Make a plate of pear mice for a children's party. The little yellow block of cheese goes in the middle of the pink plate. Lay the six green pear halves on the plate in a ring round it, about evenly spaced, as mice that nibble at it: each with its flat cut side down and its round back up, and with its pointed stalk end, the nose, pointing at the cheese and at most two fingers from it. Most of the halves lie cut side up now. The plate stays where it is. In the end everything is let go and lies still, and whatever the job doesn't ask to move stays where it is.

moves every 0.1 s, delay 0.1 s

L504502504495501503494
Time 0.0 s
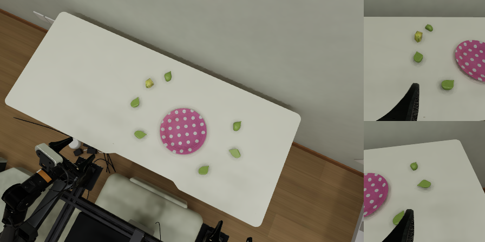C580 R542695195539550577587508451100 L408698263555551567581490442100

L508504509490502506494
L515506517483503511488
L520506523478504515488
L526509530476504517488
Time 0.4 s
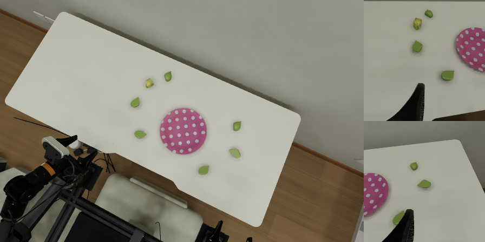C580 R542695195539550577587508451100 L412700267549568555580489442084

L529511535476504518488
L531517541477504518488
L532520546478504518488
L531528552480505519488
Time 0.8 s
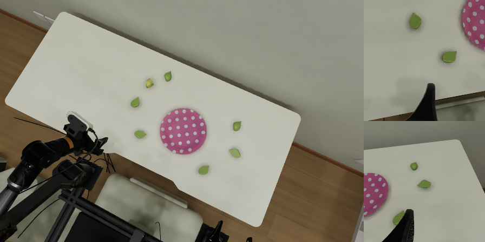C580 R542695195539550577587508451100 L423707282531591527580490441064

L530533555481506519489
L527541559484508518494
L524546561485509517500
L523547563488510514500
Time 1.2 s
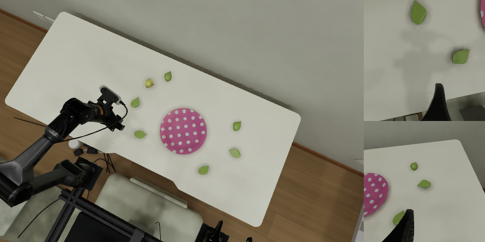C580 R542695195539550577587508451100 L433719299515599507577493437056

L523548564491511512500
L522548563494512509500
L522548563496512508500
L522546561498512506500
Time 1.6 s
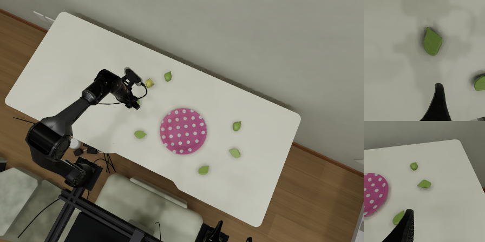C580 R542695195539550577587508451100 L443739324503600498569496427056

L521544559500512504500
L517537550502511503500
L514532543502509502500
L510523532502507501500
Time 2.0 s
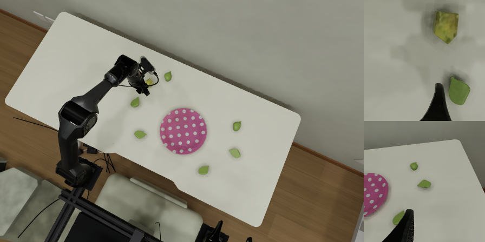C580 R542695195539550577587508451100 L450753341501600500560499420056

L507517524502505501500
L503509513501503501500
L500503505
hold
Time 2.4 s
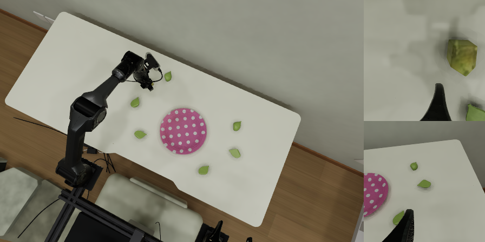C580 R542695195539550577587508451100 L451756346501600502558500418056

L498499500
hold
hold
hold
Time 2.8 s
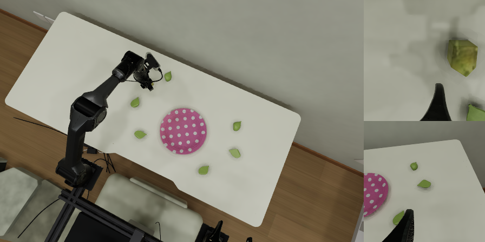C580 R542695195539550577587508451100 L451756346501600501558501418056

hold
hold
hold
hold
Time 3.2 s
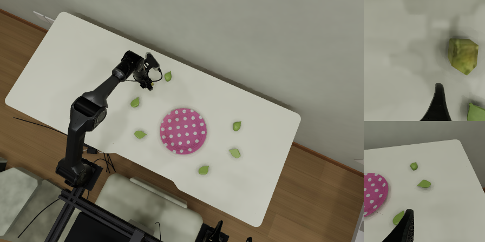C580 R542695195539550577587508451100 L451756346501600501557500418056

L507515503500501500500
L514530507500503500500
L514538506
L512538503
L509528502
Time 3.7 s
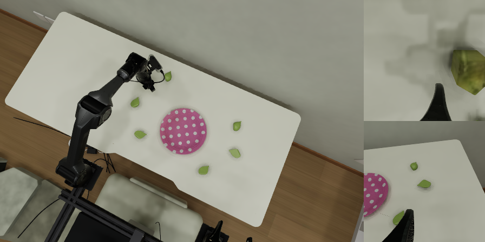C580 R542695195539550577587508451100 L453768347499600498556499417056

L507518503
L506508503
L506503502
L505501501
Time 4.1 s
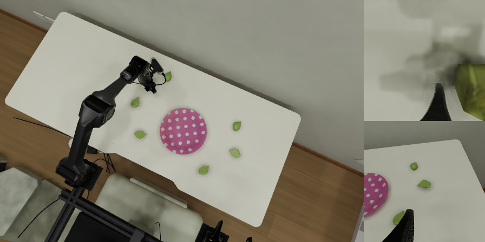C580 R542695195539550577587508451100 L453771347499600499556500417056

L504501501
L504501500
L505501500
L504501500
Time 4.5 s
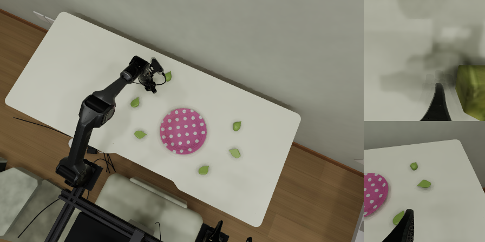C580 R542695195539550577587508451100 L454771348500600500556500417056

L502501499
hold
hold
hold
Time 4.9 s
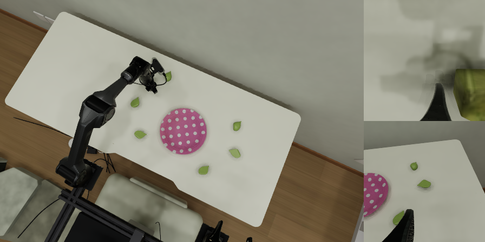C580 R542695195539550577587508451100 L454772347500600500555500417056

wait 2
R502501504496500502494 L500500500499500500494
R504503508492500504494 L500499500500500500494
R507505514487500507488 L500499500500500500488
R509505519483500508488 L500499501500500500488
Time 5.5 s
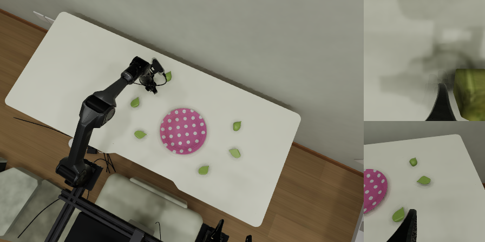C580 R542697197536558573587508451090 L454772347500600500555500417046

R513506525480500510490 L500499500500500500488
R515507530478500510495 L500499500500500500488
R517510534478501511500 L500499501500500500488
R519513537478500510500 L500499500500500500488
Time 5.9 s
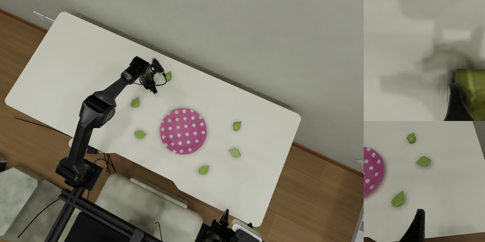C580 R546700206527578556586507449081 L454772347500600500555500417030

R519520540479500510500 L500487499500500500488
R518526543480499510500 L499474498501500500488
R516535544481499510500 L505456487501508500494
R515542545482499510500 L512441475502516499494
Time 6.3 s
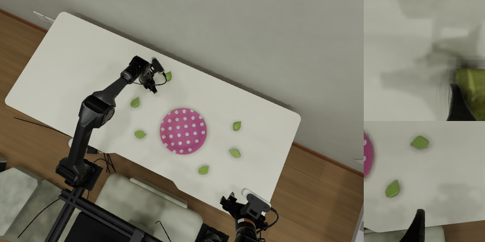C580 R553712220515594529585503448081 L455764346501600501552501415029

R512548544483500509500 L527452455500533501494
R510552543485500508500 L539468440499545502504
R510552543488501507500 L547482430499554503500
R510553542489501506500 L548489427499557503500
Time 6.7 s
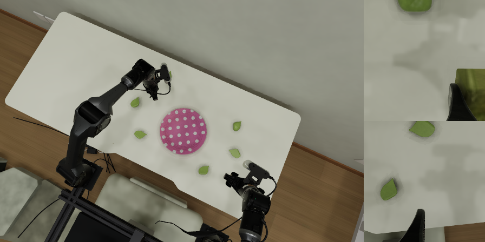C580 R556728232505599511585502447081 L467753330500600500512500401029

R510552542492502504500 L548491429500558501500
R509552542494502503500 L548491431501558500500
R508547539496502502500 L547496435502555499500
R508543536497502502500 L545502438502551499500
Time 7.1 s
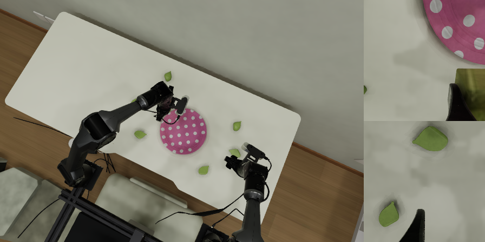C580 R559748246500600500584500446081 L485752303500600499442499418029

R507536530 L537509448501542500500
R506531526 L530515457500534501500
R504523520 L522518470500523502500
R503518516 L516516479500516502500
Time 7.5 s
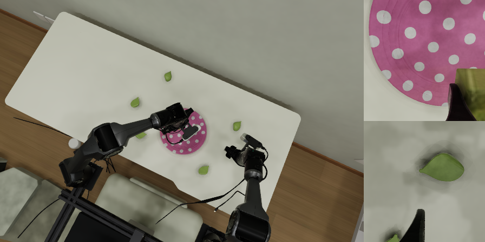C580 R561758252499600499584500445081 L494755289498600498417498444029

R501510511 L509509489500509501500
R501505507 L504504496500504500500
R500501505 L502501500
R500501504 L502500501
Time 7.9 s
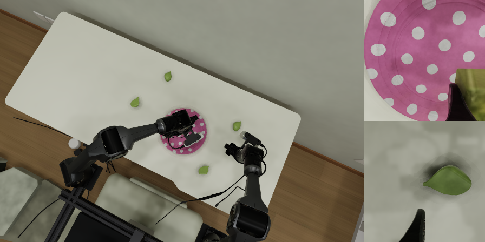C580 R562761254499600499584500445081 L496757286498600499414497450029

R500500503
R500500503
R500500503
hold
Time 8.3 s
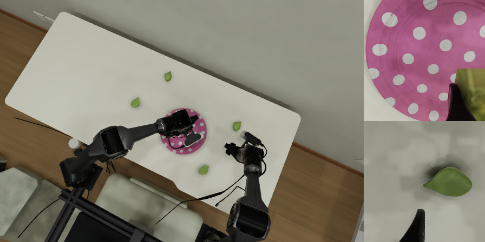C580 R562761255499600499583500445081 L496757286498600499413497450029

hold
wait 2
R500515506499498500500 L505513499500500498500
R499531512499495500500 L510525498500499496500
R499537511500495500500 L509531498500499496500
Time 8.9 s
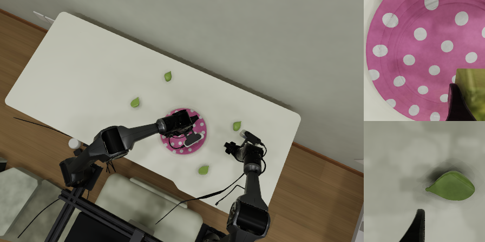C580 R561767257499600499584500446081 L498761286500600500413500450029

R500536506500495500500 L504531497
R501526503500497499500 L501524496
R501518502 L500518496
R501509502 L499510497
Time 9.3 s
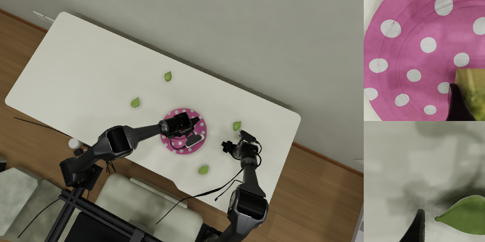C580 R561775258499600498585500448081 L499769286502600500413501450029

R501503501 L499506497
L498503497
L498503497
L498502497
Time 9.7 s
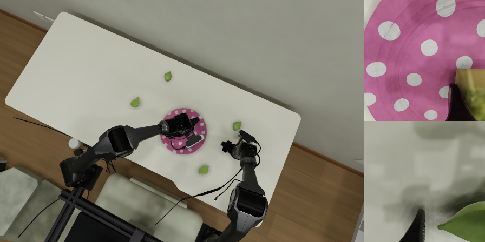C580 R561776258499600499585500448081 L499770286502600500413501450029

L498502497
L498502497
L499501498
hold
hold
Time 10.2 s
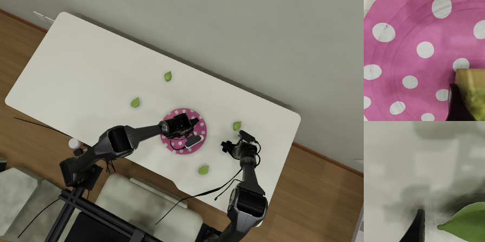C580 R561776258499600499586500448080 L499770285501600499413501450029

hold
R500500500501500500494 L500499500500500500518
R500500500501500500494 L500499500500500500518
R500500500500500501488 L500499500500500500510
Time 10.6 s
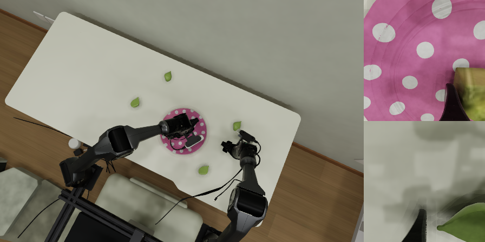C580 R562776259500600500586500448075 L499770285501600499413501450046

R500500498499500501488
R499500498499500501488 L500489500
R499500499500500501488 L500478500
R499500499500500500488 L500459499499497499500
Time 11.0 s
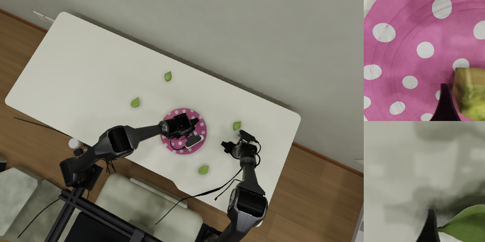C580 R562776259500600500586500449058 L499769285502600499413501450046

R499500499500500500488 L498442497497494498500
R499489497499500501488 L495432493491483495500
R499477496499500501488 L491430489485473492500
R493457495501498502494 L487437487480465491500
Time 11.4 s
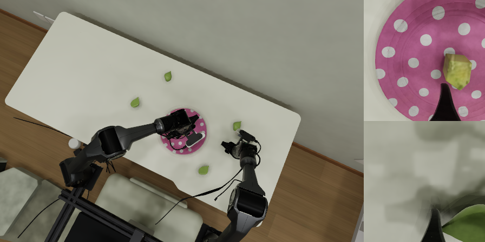C580 R561774259499600500586500449056 L499749283508599492422501437046

R488442493502497503494 L484447485477463492500
R474435493506492508494 L483453484475463493500
R463433493510487513504 L484454484474463493500
R452435494515481516500 L486453483473464494500
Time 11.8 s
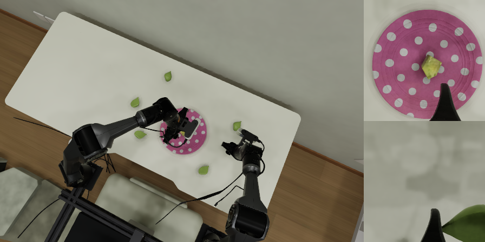C580 R555753258492600506589510456056 L494733280524594474456487411046

R446437495519478518500 L486452484472464494500
R443438495523476517500 L486452484471465494500
R442438496525475516500 L486452484470466495500
R443437497528475515500 L486451484469468495500
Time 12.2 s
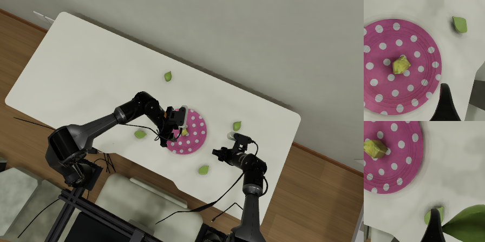C580 R538732258470592526593534484056 L489718275544581462494460408046

R443437497530475514500 L486451484468469495500
R443437497532475513500 L486450484468470494500
R444437496533475512500 L486450484467471494500
R445437496534475511500 L486449484466473493500
